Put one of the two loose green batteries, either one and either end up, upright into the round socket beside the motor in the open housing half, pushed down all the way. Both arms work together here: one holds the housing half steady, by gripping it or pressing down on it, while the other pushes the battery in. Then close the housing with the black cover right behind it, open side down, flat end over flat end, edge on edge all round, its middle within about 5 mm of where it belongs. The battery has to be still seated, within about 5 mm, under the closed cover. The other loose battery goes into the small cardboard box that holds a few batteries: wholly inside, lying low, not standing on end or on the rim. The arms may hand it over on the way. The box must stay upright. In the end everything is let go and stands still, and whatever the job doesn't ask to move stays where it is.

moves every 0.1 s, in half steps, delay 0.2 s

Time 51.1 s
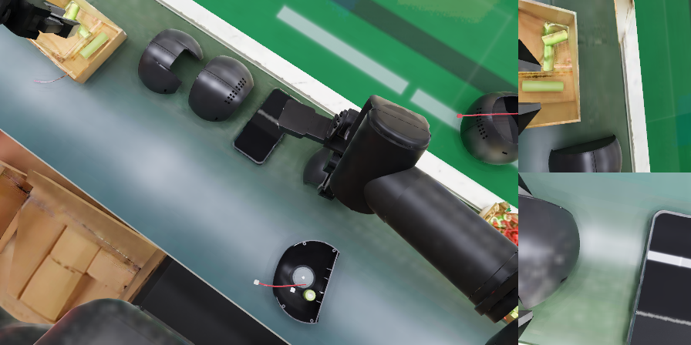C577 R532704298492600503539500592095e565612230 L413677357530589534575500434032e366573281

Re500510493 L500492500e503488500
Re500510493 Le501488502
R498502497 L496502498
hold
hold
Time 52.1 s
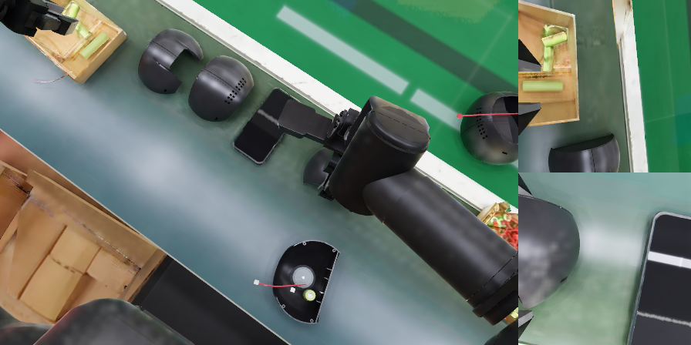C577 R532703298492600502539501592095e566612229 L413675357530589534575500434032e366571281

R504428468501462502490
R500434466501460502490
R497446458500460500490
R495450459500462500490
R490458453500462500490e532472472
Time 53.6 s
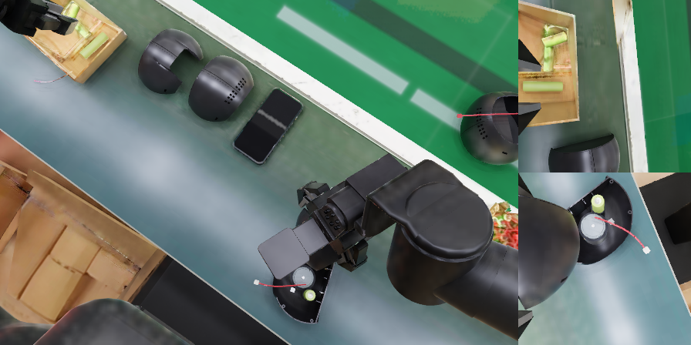C577 R522676264491599493443501582095e587589215 L413675357530589534575500434032e366571281

R482504451502460499490e502504493
R483506453502462499490
R486506461502468499490
R491504474502476499490
R490504480500478500490
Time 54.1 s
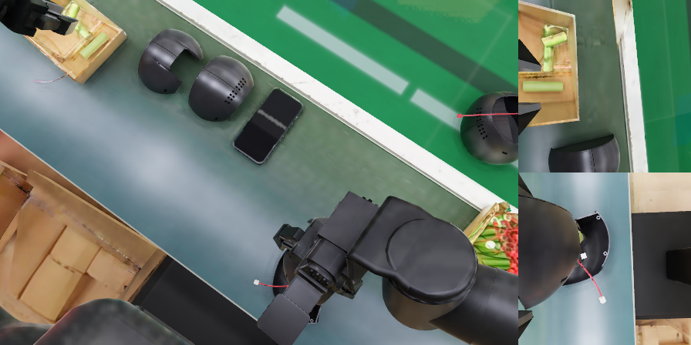C577 R518677252496600492418501558095e588588214 L413675357530589534575500434032e366571281

R493502483500480500490
R495502486502482499490
R495502489502486499490
R493502490500486500490
R494500495501492502490
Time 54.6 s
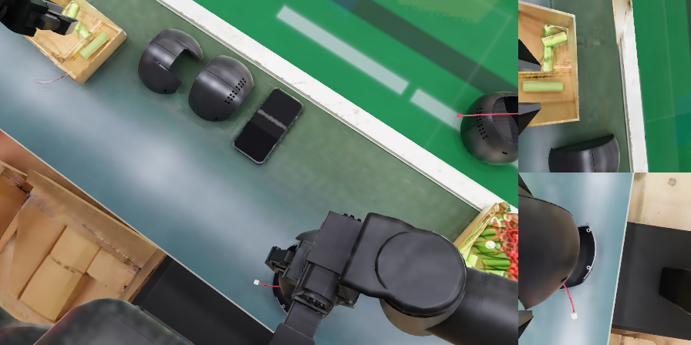C577 R517678246498600491409502542095e588587215 L413675357530589534575500434032e366571281

R496500495503492500490e500504497
R497502492502488499490
R496502488500486500490
R498502494500492500490
hold
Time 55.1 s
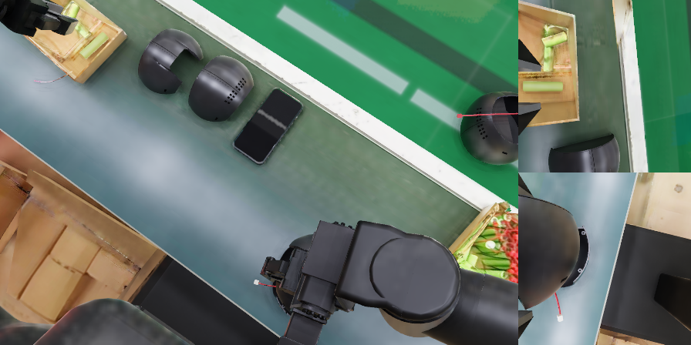C577 R516678244498600491406501533095e587588216 L413675357530589534575500434032e366571281

hold
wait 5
R498506501
R497512500
R499526498
R498532497
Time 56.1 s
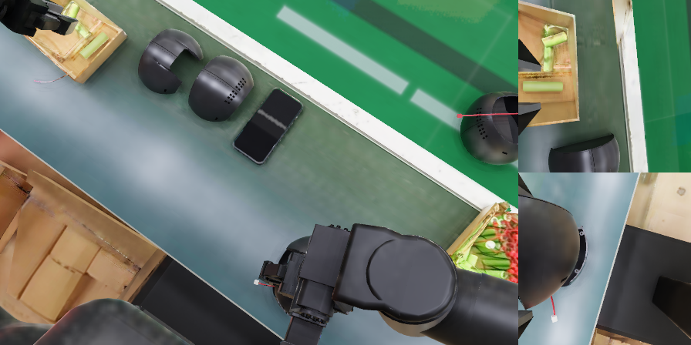C577 R515679244498600492405501532095e587588216 L413675357530589534575500434032e366571281

R498524497
R499520498
R500520500
R500520497
R500516497
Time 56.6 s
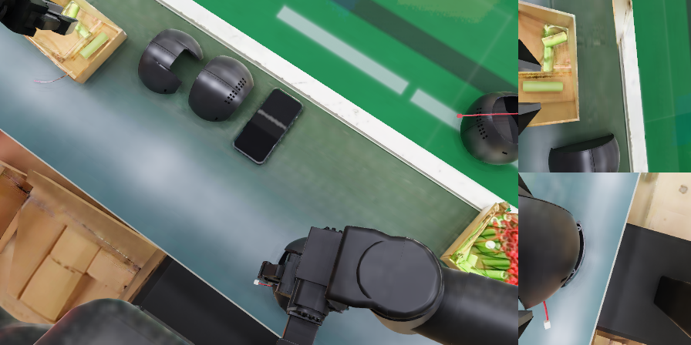C577 R515684244498600492405501532095e586591217 L413675357530589534575500434032e366571281

R500514497
R499514498
R499514498
R500510500
R502506499
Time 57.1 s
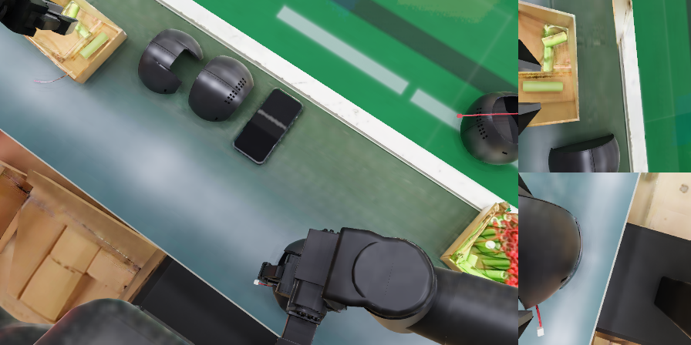C577 R515688244498600492405501531095e585592218 L413675357530589534575500434032e366571281

R500506497
R500504497
hold
hold
hold
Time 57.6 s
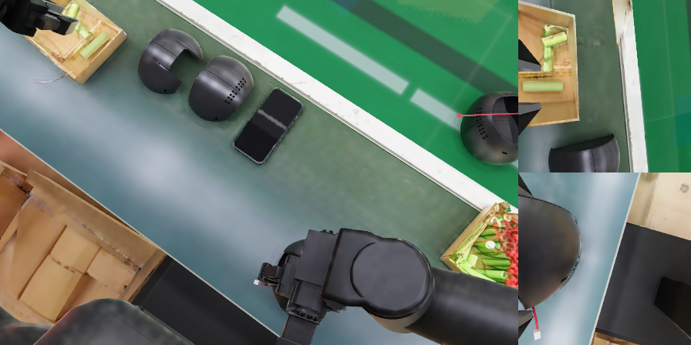C577 R515689244498600491405501532095e585593218 L413675357530589534575500434032e366571281

R500502500500502500514
R500502500500502500513
R500500500500500500511
R500500500500500500505
hold
hold
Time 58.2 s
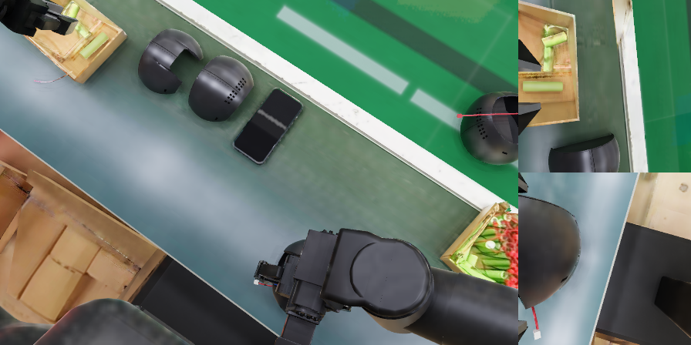C577 R515689243498600491405501532107e585593218 L413675357530589534575500434032e366571281

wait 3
R500490500
R500480500
R500458500
R501442502
R500424503
R498412504
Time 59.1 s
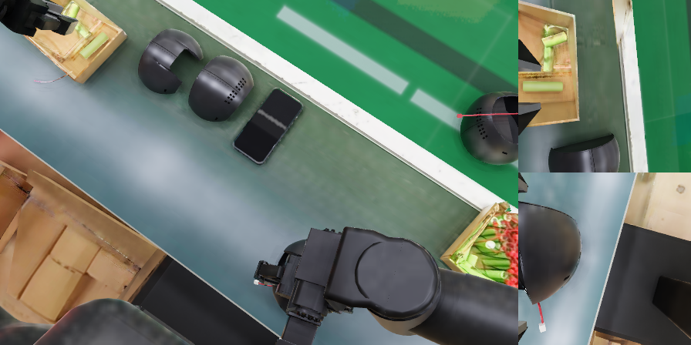C577 R515684243498600491405501533107e586591217 L413675357530589534575500434032e366571281

R498426504
R501446504e509484486
R501472502e506498491
R498490501
R498498497
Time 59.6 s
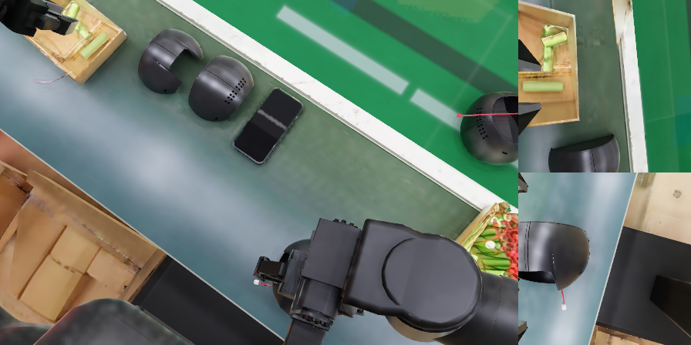C577 R515667244498600492405501533107e589583214 L413675357530589534575500434032e366571281

R499500496
R499500496
hold
hold
hold
hold
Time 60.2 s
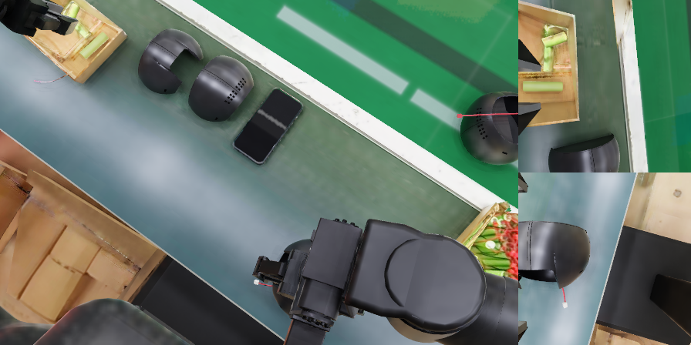C577 R515667244498600492405501532107e589584214 L413675357530589534575500434032e366571281

hold
hold
hold
hold
hold
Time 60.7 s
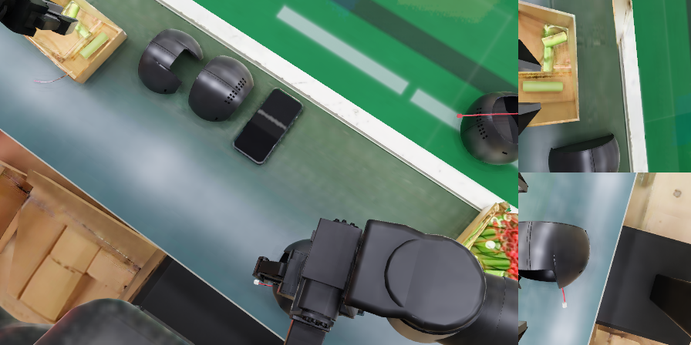C577 R515667244498600491405501532107e589584214 L413675357530589534575500434032e366571281

hold
hold
hold
hold
hold
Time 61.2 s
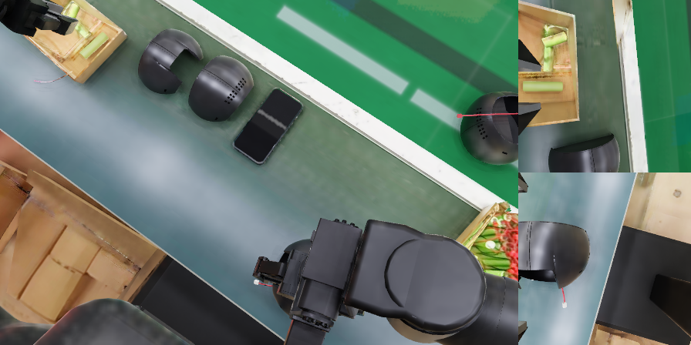C577 R515667244498600491405501532107e589584214 L413675357530589534575500434032e366571281

done
